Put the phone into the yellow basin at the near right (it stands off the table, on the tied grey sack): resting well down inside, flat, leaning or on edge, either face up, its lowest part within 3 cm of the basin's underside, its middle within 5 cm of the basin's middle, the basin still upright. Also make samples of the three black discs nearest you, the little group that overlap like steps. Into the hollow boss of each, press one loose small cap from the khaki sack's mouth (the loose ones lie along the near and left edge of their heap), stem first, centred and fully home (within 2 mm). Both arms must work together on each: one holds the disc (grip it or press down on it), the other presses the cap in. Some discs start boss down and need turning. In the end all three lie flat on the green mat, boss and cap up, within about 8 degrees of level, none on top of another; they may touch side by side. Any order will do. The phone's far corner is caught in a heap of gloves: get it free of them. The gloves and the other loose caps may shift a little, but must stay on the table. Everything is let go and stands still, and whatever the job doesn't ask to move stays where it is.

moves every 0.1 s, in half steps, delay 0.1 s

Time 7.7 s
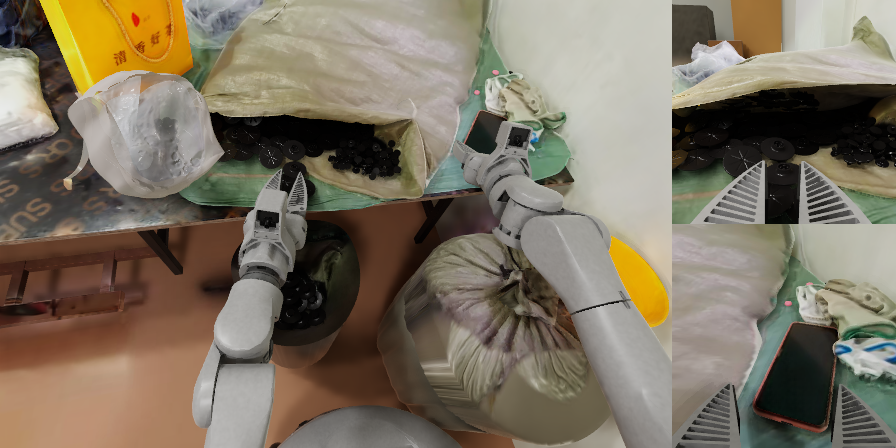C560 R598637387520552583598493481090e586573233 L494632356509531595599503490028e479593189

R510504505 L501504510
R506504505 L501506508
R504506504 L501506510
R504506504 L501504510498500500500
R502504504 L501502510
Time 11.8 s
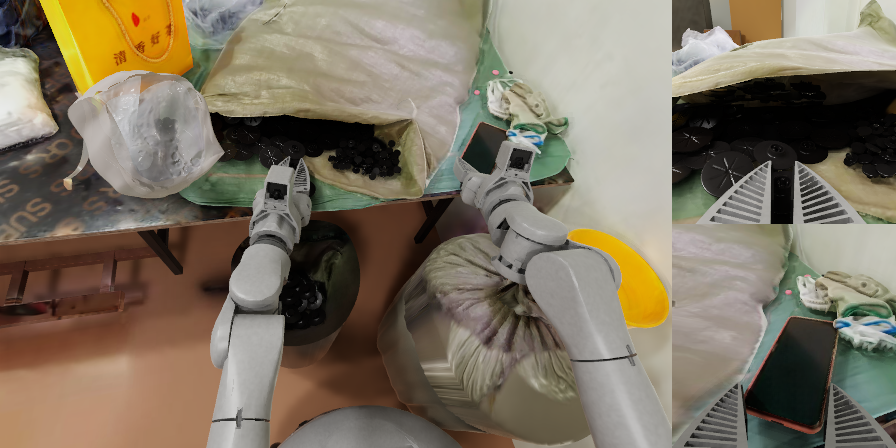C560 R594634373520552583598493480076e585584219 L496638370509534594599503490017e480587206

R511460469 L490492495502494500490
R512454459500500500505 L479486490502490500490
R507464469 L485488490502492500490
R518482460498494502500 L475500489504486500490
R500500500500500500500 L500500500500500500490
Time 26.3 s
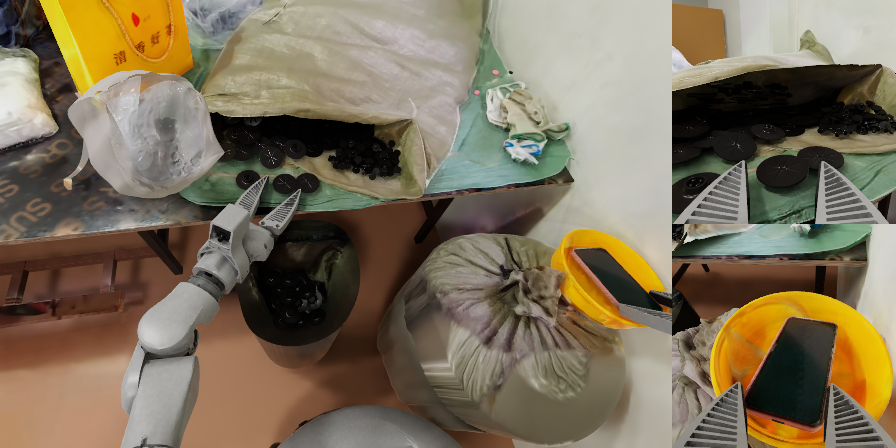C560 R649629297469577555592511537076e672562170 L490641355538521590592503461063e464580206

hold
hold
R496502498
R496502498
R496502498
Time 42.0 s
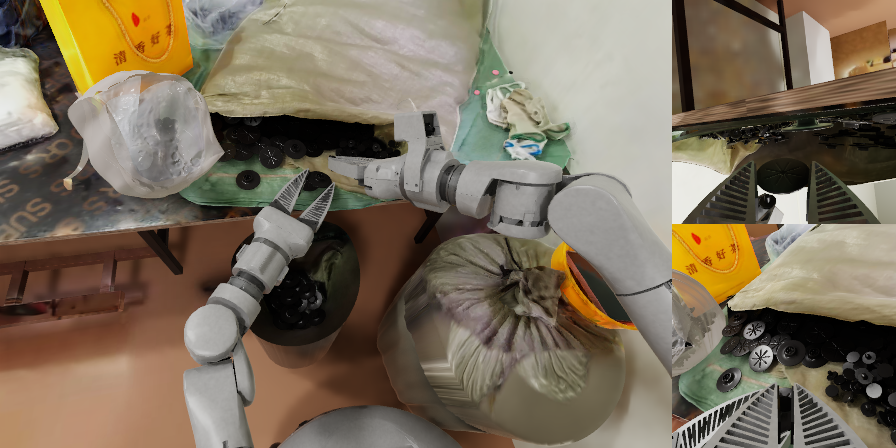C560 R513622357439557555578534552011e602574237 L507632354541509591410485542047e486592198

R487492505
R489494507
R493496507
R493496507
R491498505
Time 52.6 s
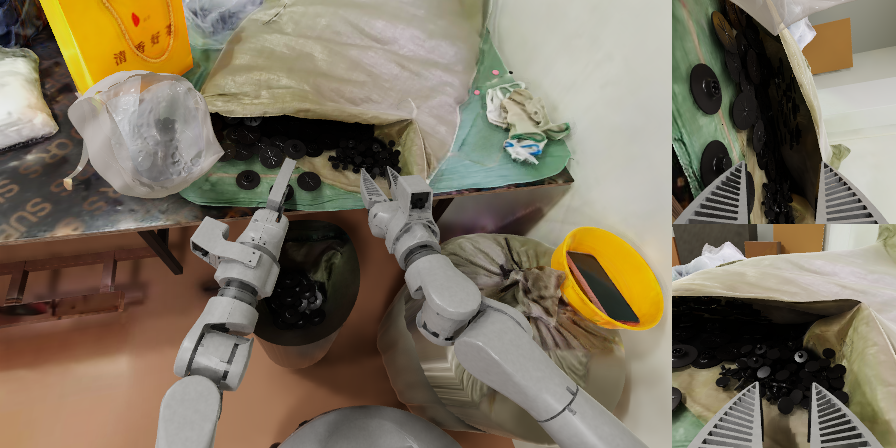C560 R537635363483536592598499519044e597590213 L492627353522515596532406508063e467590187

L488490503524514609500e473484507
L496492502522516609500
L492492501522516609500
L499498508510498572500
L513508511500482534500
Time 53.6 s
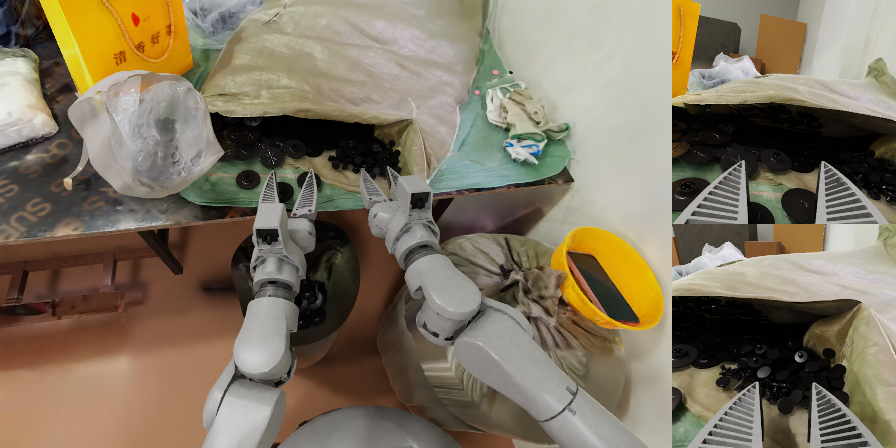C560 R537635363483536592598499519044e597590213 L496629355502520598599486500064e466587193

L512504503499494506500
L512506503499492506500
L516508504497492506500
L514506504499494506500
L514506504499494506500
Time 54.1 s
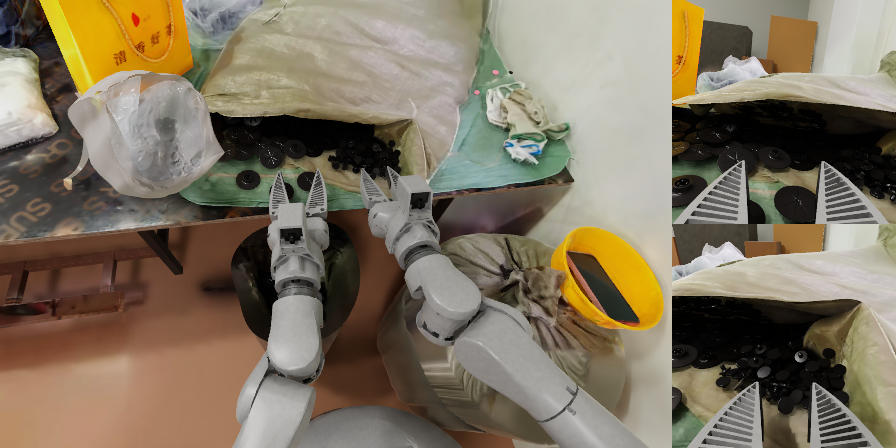C560 R537635363483536592598499519044e597590213 L499630356495520598599491507064e471589196

L512506503499494506500
L512502503499494506500
L508502501
L506502501
hold
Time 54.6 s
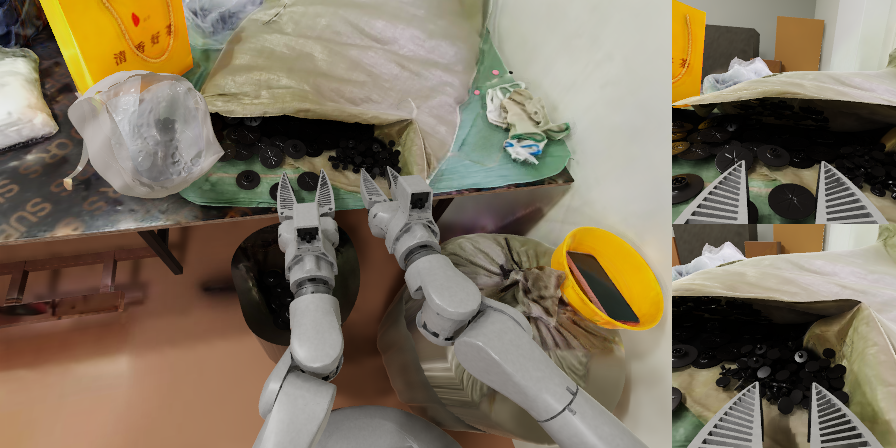C560 R537635363483536592598499519044e597590213 L501631356490521597599495512064e475589198

hold
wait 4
L506502501500496502500
L510504503499494506500
L514504504497494506500
L510502503498494504500
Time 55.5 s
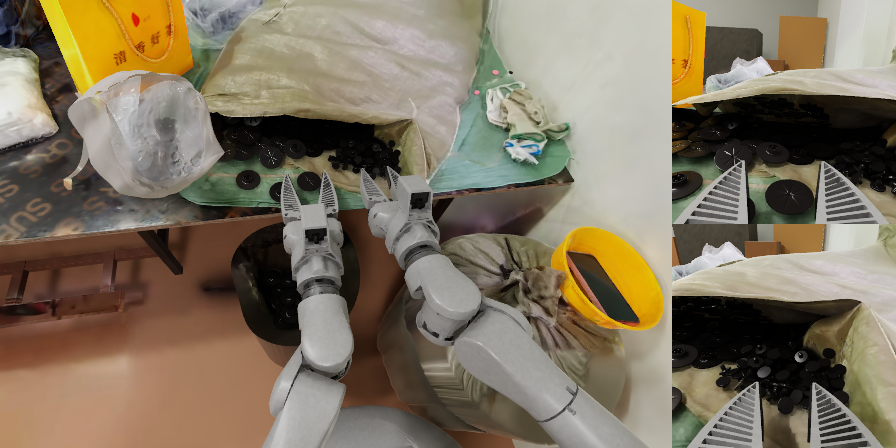C560 R537635363483536592598499519044e597590213 L502632356486521597599498514064e477589200

R500500498 L510506503498494504500
L510510503499494506500
L510506503499494506500
L506502503
L504498502
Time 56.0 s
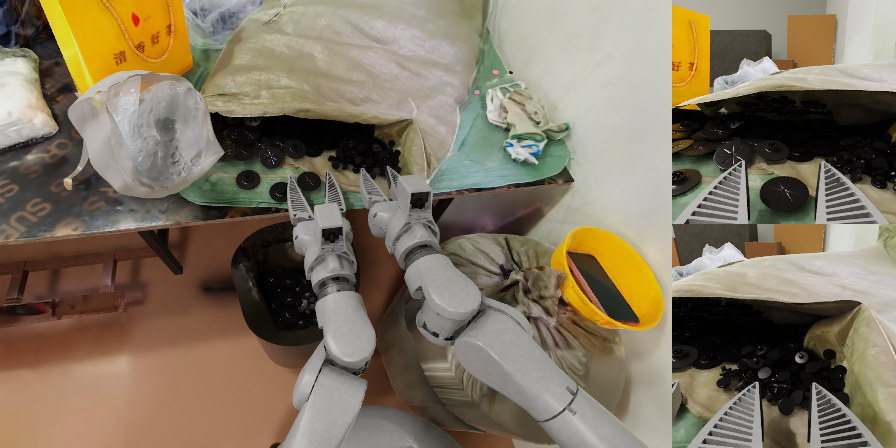C560 R537635363483536592598499519044e597590213 L504633357480521596598503520064e482588203

hold
hold
R502502500498500500478 L500502502
R502502500498500500478 L499506506
R502504502498502500491 L499508508
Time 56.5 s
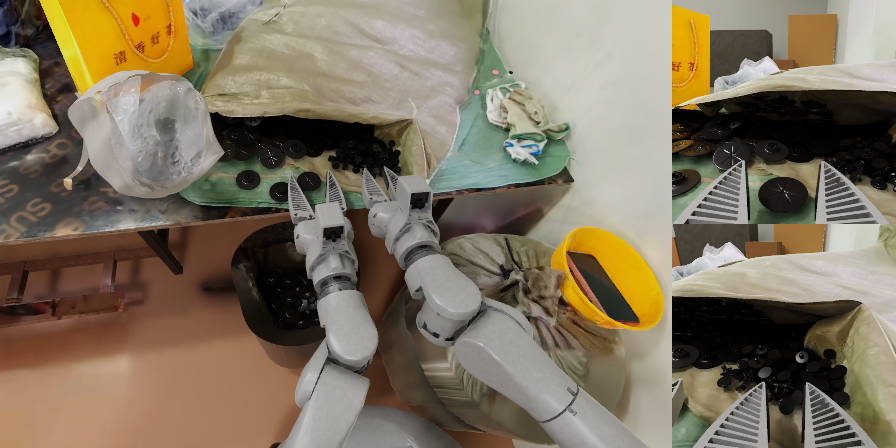C560 R536635363483536592598499519026e597590213 L504634357480521596598503520064e482588204

L501506508
L501506508
L501506508
L501506508
R502502502 L501506508
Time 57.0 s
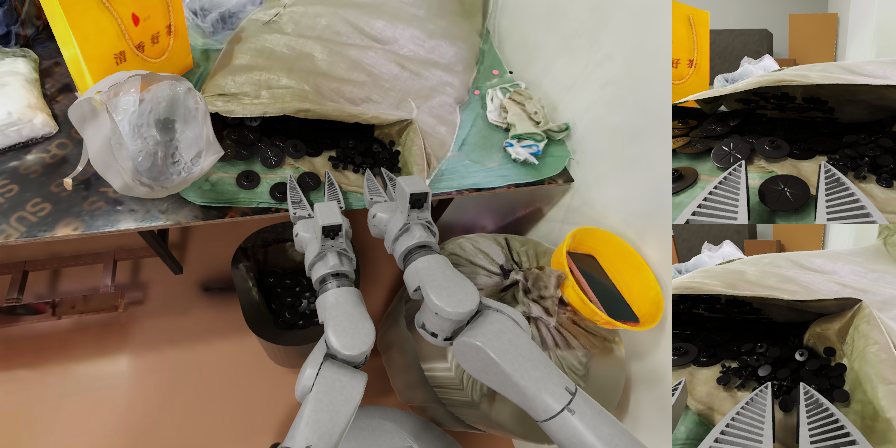C560 R537636363483537591598499519022e596590213 L503636359480521596598503520064e484587206

R502502502 L501508506
R502502502500502500500 L504510504
L504510504
L502508504
R502500502 L502508502
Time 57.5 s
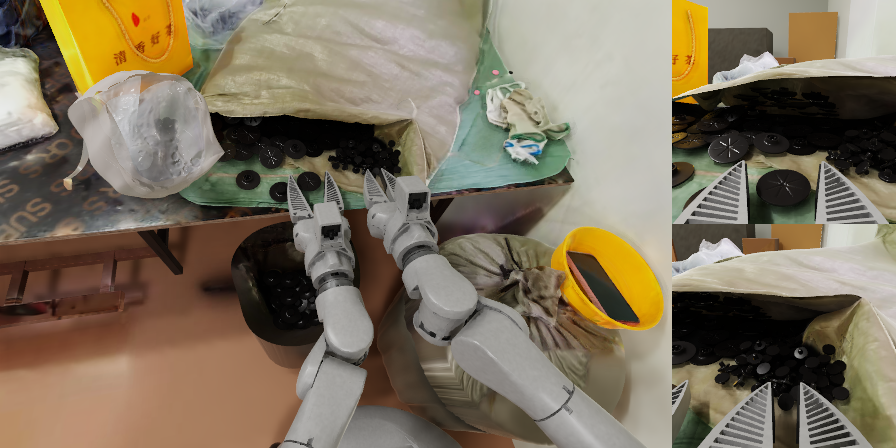C560 R537636363484537591598499518022e595590213 L503638360480521596598503520064e485586209

R502500504502504500500 L502508502
R500502504 L504510500
R498502502 L502504500
R500506502
R498508502
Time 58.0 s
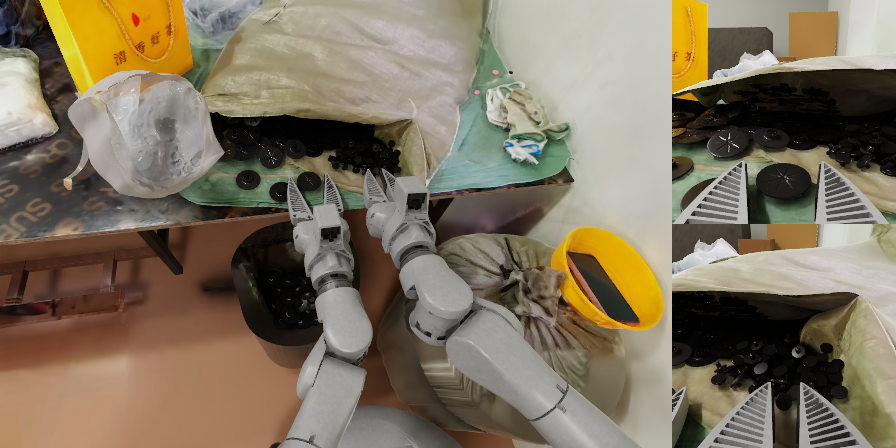C560 R537637364486537592599499516022e594589214 L503640360480521596598503520064e486585210

R496508500
R494508499
R494508499
R492506501
R492504503
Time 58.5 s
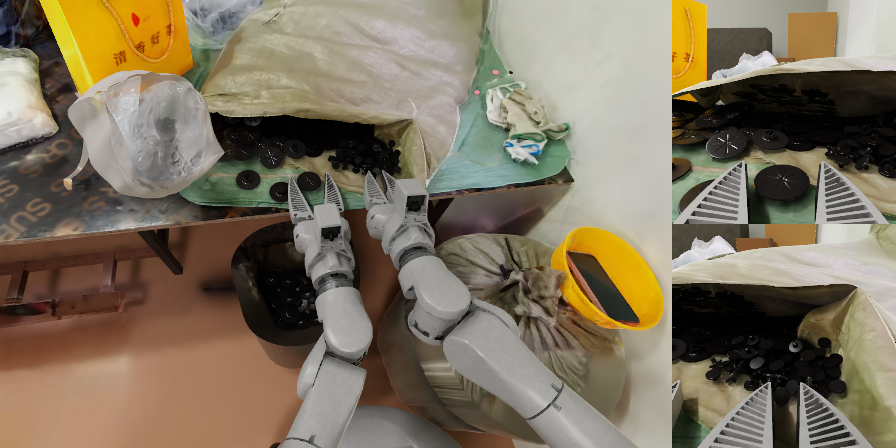C560 R538640364486537592599500515022e593589214 L503640361480521596598503520064e486585210

R491502505
R491502505
R492500501
R492500499
R492500497
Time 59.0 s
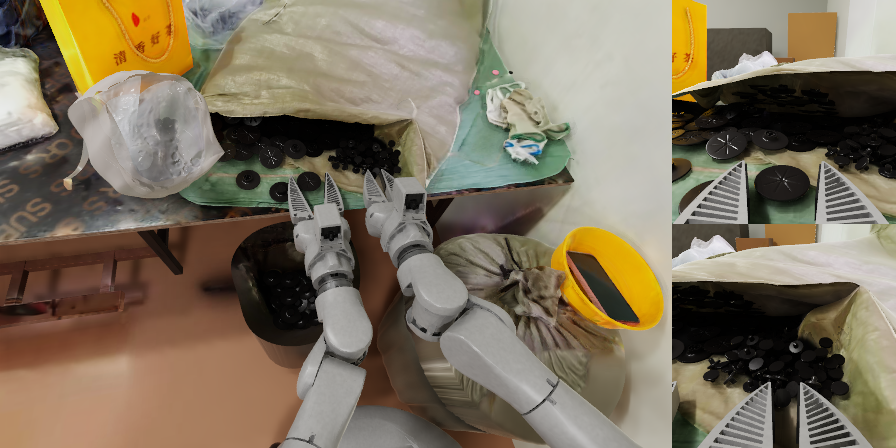C560 R538640366486537592599500515022e592588215 L503639361480521596598503520064e486585210

R492500497
R494500497
R494500497
R496500498
hold
hold
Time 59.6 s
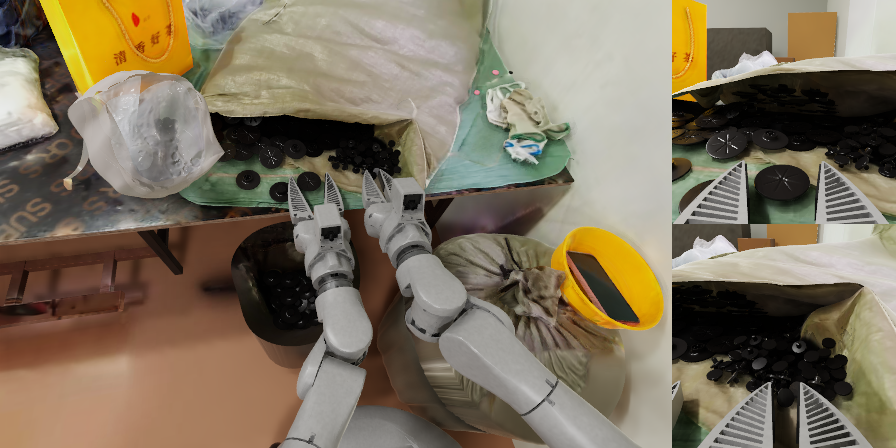C560 R537640366486537592599499516022e592588215 L503640361480521596598503520064e486585210

hold
R500500500500494500500
R500500500500486500500
R504506500498484500500
R506510499496484500500
R506508499498486500500
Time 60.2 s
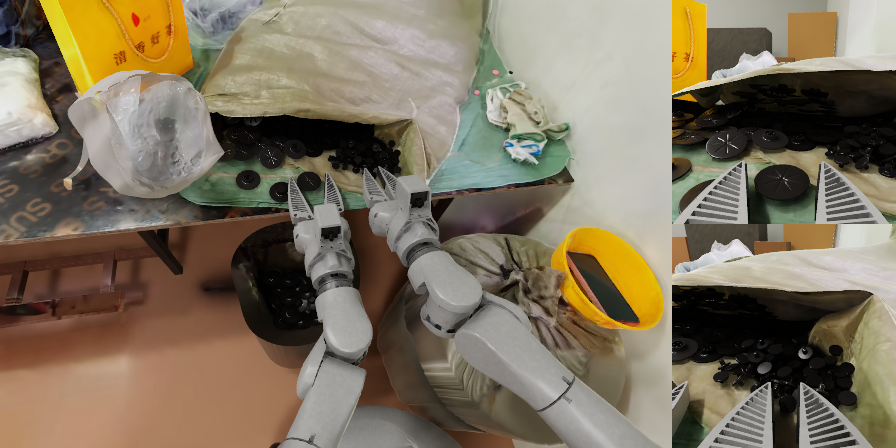C560 R536639366477536590597499525022e597589216 L503640361480521596598503520064e486585210

R508506499498486500500
R504506498498492500500
R504506498
R500504500
R500504500
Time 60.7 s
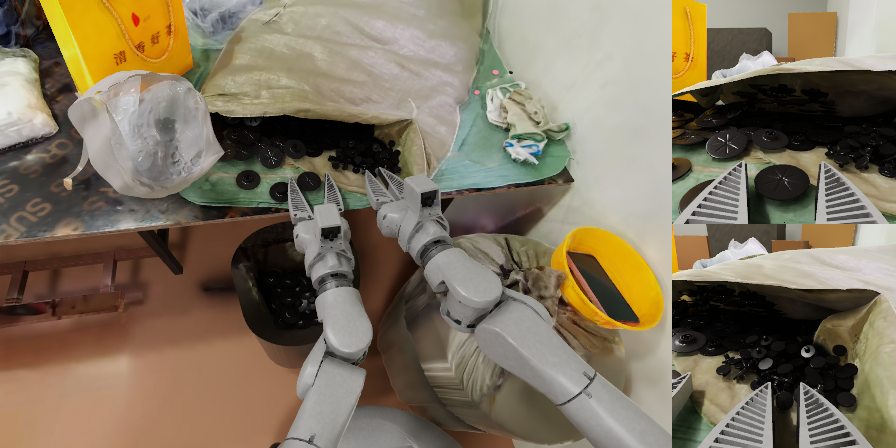C560 R537639366470536588595498532022e602589216 L503640361480521596598503520064e486585210

R500504500
R500506498
R500504498
hold
hold
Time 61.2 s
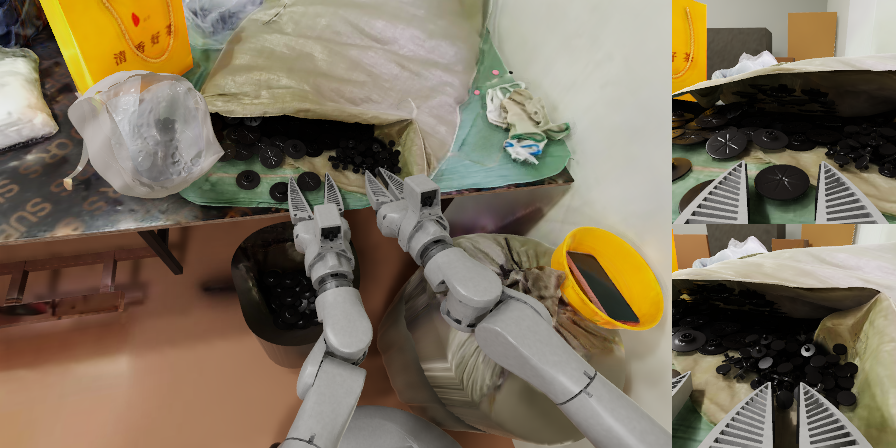C560 R537640366470537588595499532022e602589216 L503640361480521596598503520064e486585210

hold
hold
R500500500500500500488 L500500500500500500471
R500500500500500500488 L500500500500500500471
R500500500500500500494 L500500500500500500486
L500500500500500500487
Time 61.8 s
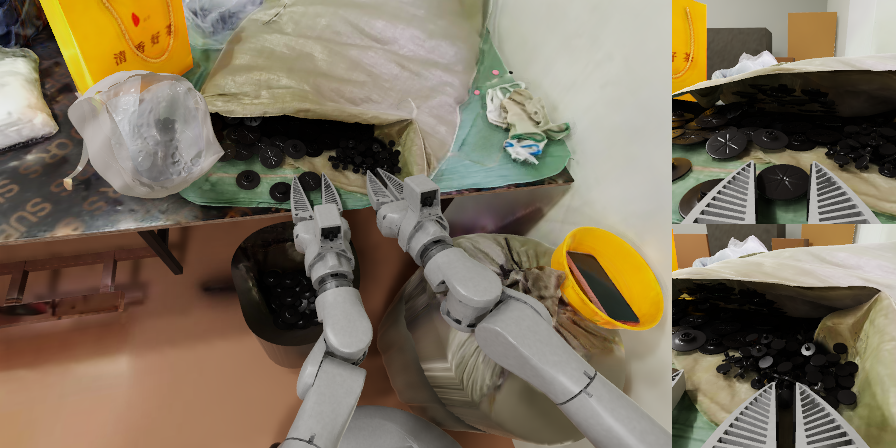C560 R537640366470537588595499532015e602589216 L503640361480521596598503520048e486586210

L500500500500500500487
hold
R502492498500500500506 L500490500
R502486496 L500480500
R505482492 L498466496
R509482487 L497458492
R514476483 L498452486
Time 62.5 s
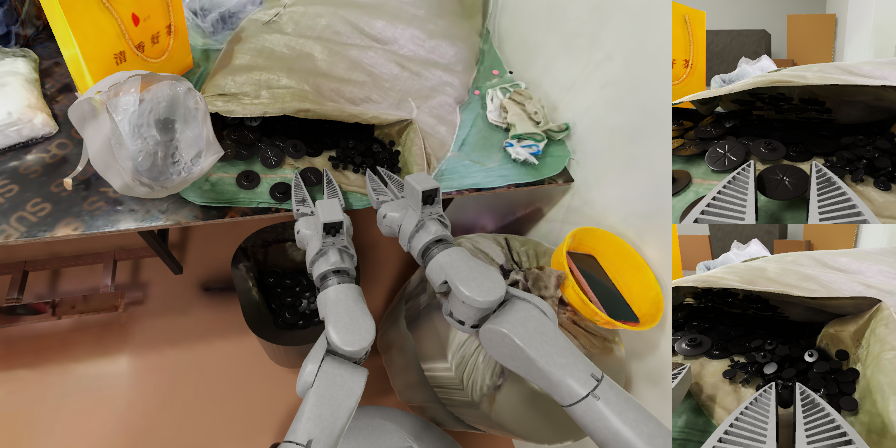C560 R536637364470537588594498533015e604590216 L504634360480521596598503519048e484587207

R520472482 L498448484
R521480494 L497468490509492455490
R521490506 L496492496518482409490
R519496510 L507500495524478392490
R519494510 L511502495522478392490
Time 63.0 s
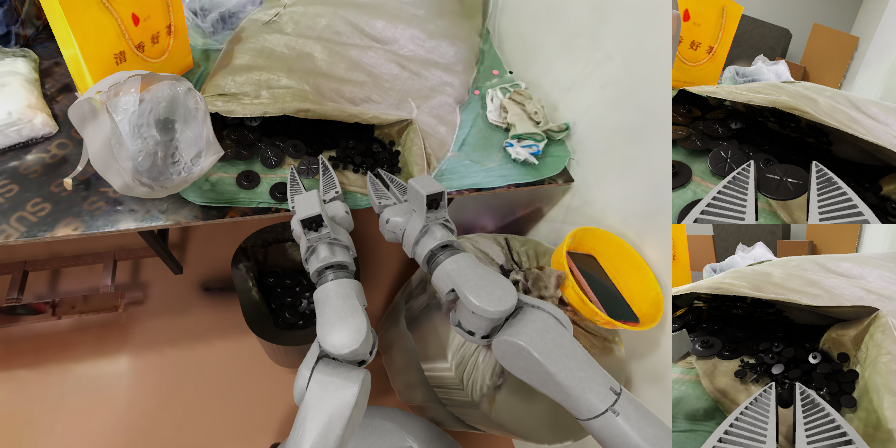C560 R536634360469537587594498534015e607591213 L502626359482521596589462525048e485590200

R519494512 L507502495522478392490e577514476
R519494512 L508502497522478392490e575510478
R511496507 L513506495522478390490
R508498505 L512502497522478392490
R504500502 L514498500522478392490
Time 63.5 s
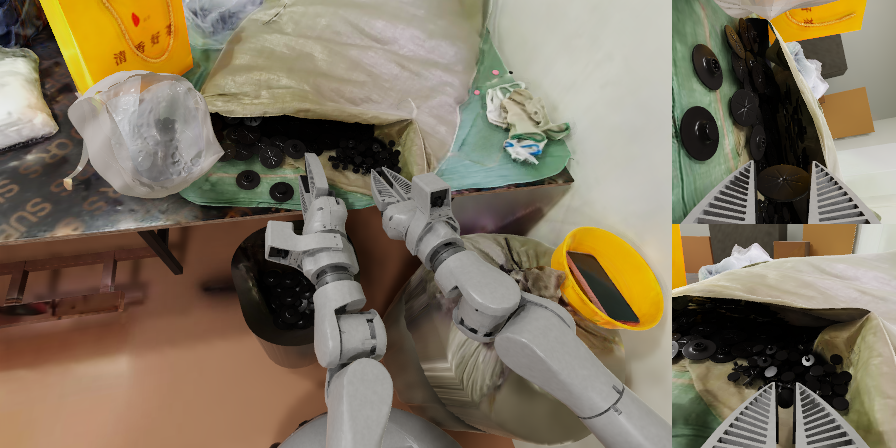C560 R537633361470537588594499533015e607591213 L500627358482519596511403521048e501593195

L516496500524480392490e537498492
L516494500524480392490e529498493
L504496500522478392490
R490486495490490501500 L508494501524478392490
R479474490480480502500 L512492503524480394490
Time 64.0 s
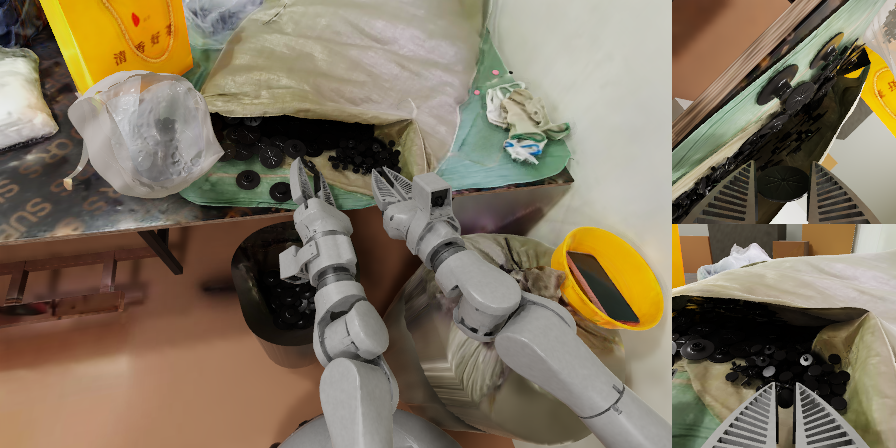C560 R537633361469538587594500534015e608591214 L500628357481518596423437496048e510593192

R477458491476474499500 L510496499516502443490
R477458491476474499500 L511494495511522493490
R477456493478476500500 L509502491509530513490e414518481
R477456493478476502500 L507502491508530515490e403514487
R478458496476474501500 L499508488506530517490
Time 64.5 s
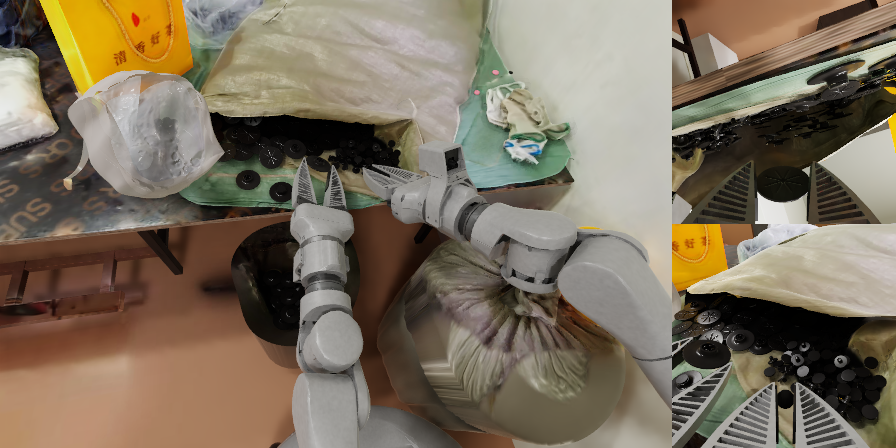C560 R531627357452555568585511552015e612582227 L505626357496511599407464500048e502595189

R480458498476476499500 L505508489506532515490
R478456496476476499500 L513504491509532513490
R469464485476472499500 L509502495509530513490
R469472487478476498500 L509498495509530513490
R473474493482482498500 L507498495509532513490
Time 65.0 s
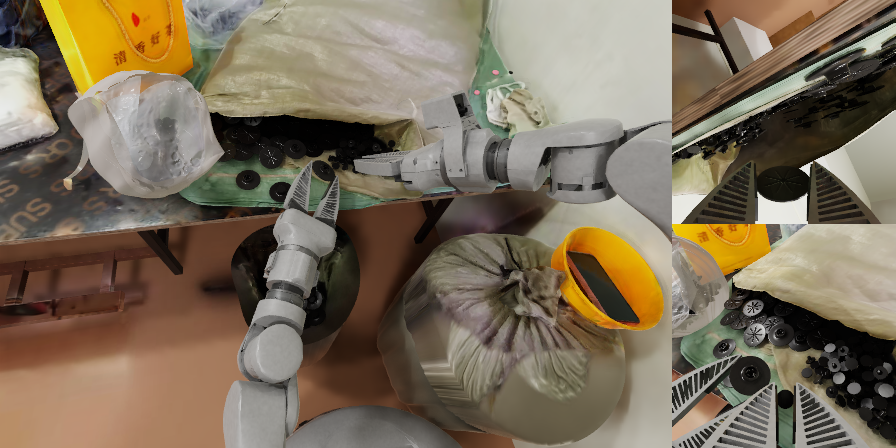C560 R525618354438566542572526564015e610566244 L508627355522505597414453522048e484594190

R474488497492488497500 L506498497509530513490
R478502500500496496500 L506496499507524511490
R478512496 L506494499507520509490
R487512495 L504496500504510504490
R489510495 L498496504
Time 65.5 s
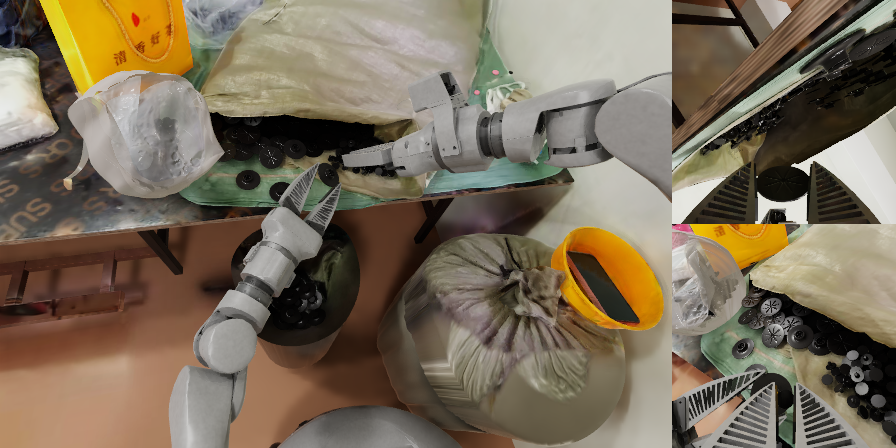C560 R519615354436568535568529567015e604557250 L510627353542501591425444535048e473588199

R490512497
R488512497
R490514497
R490512497
R490514497
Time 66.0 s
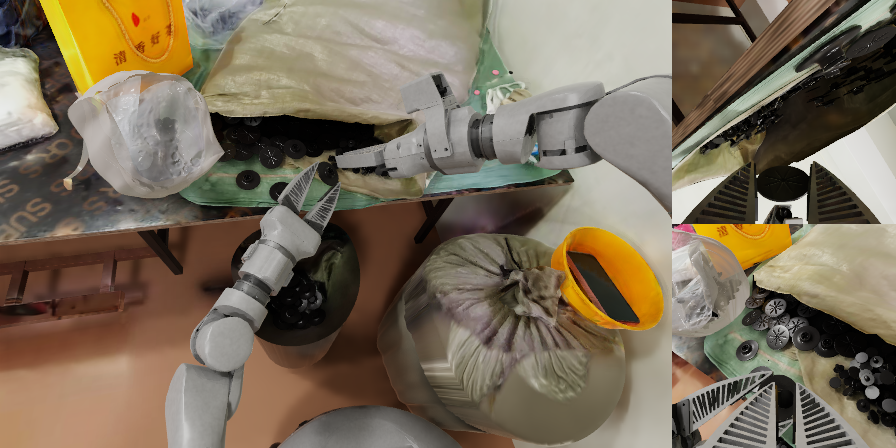C560 R517616353436568535568530567015e602557250 L510626354542501591425444536048e472587200

R492512497
R498512498
R500510498
R502510498
R502510498
R502510498
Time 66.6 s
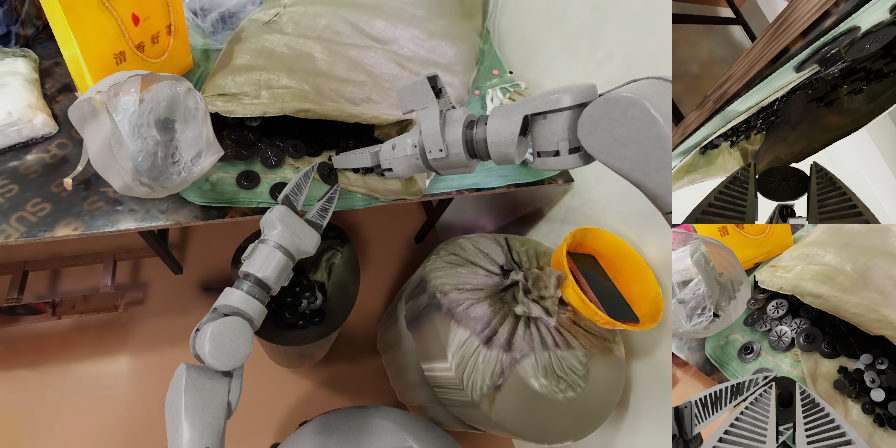C560 R515617353436568535568530567015e601557250 L510626354542502591425444536048e472587200

R502506498
R500504498
hold
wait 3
R498504500504502502500
R496506498507506507500
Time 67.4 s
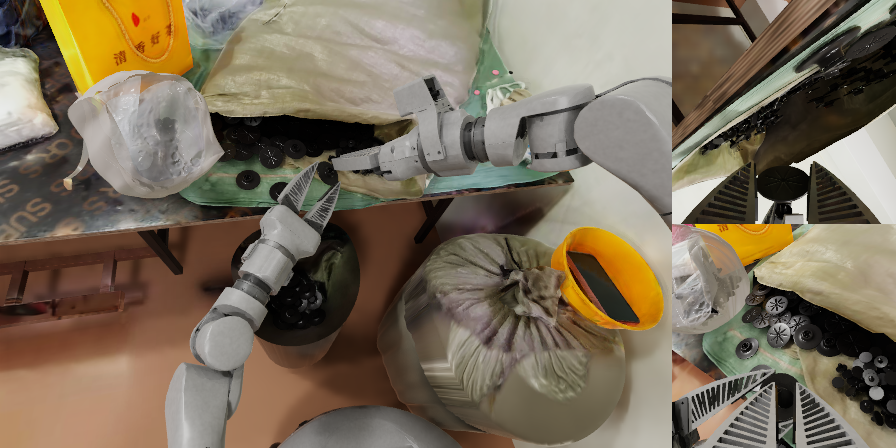C560 R515618353437569536568528568015e601557249 L510626354542502591425444536048e472587200

R496506496505506509500
R496502498501504508500
R496498502
R496498502
R496500502
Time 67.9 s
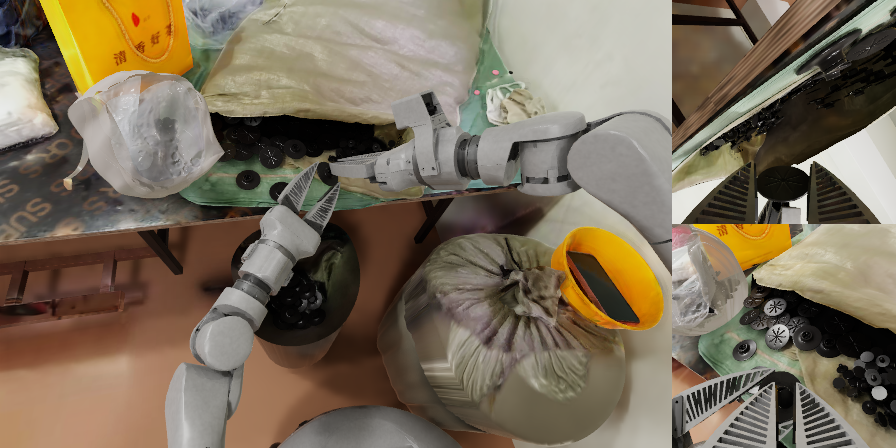C560 R515620352436566540569526567015e604563246 L510627354542502591425444536048e472587200

R496500502
R496502500
R496502500
R496502500
R496504500
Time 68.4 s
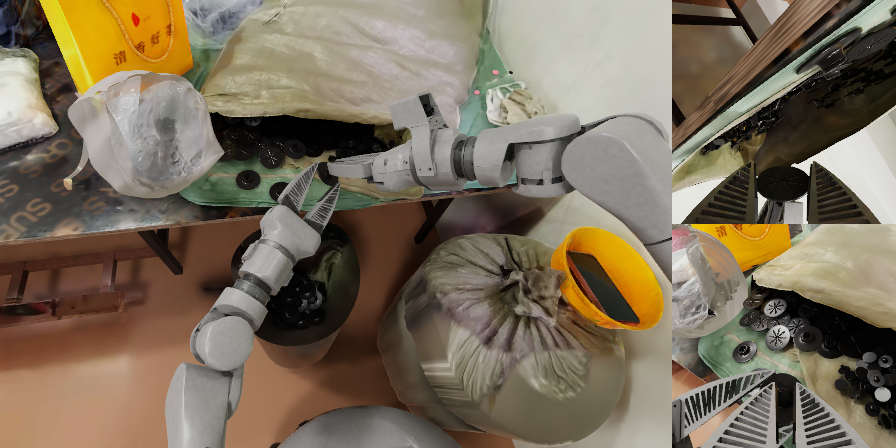C560 R514621353436565540569527567015e603563246 L510626354542502591425444536048e472587200

R496502500
hold
hold
hold
R500500500500500500514
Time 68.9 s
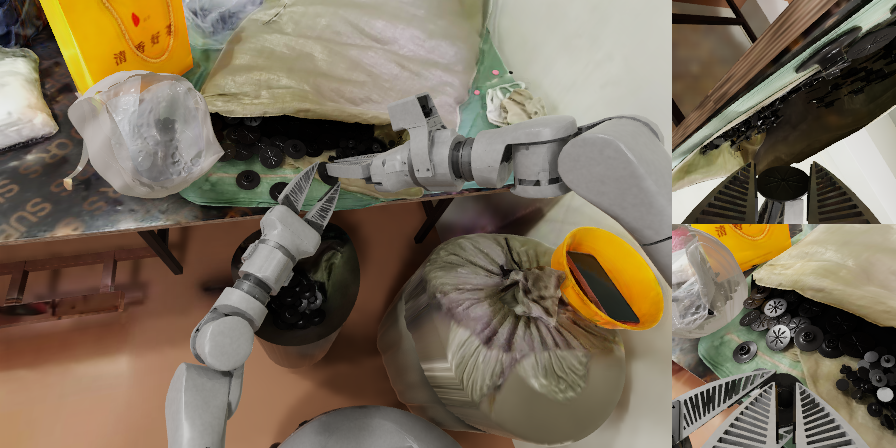C560 R513621353435565540569528567015e602563246 L510626354542502591425444536048e472587200

R500500500500500500507
hold
hold
hold
hold
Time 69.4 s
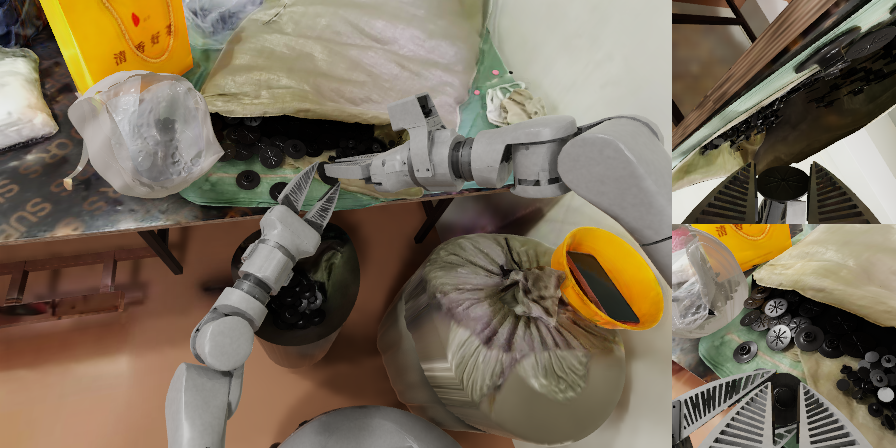C560 R513621353435565540569528567022e602563246 L510626354542502591425444536048e472587200

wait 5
R502496500
R504494500
R508490499
R510484501
R506480505
R501476508
R499476508500502504484
